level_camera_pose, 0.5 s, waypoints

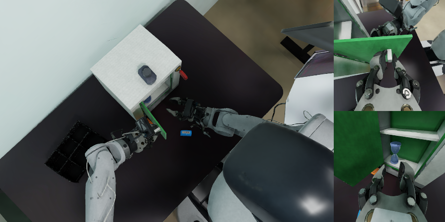R 10 1201 260, -95 6 31, 31 0 95, 35. L -41 1124 141, 72 50 48, 55 0 -83, 12. Camera 1334, 0 98 19, 100 0 0
R502800315405506531531500595035 L490781285572550548555500417012

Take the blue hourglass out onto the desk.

R498797319406505534534500594035 L490781285572550548555500417000
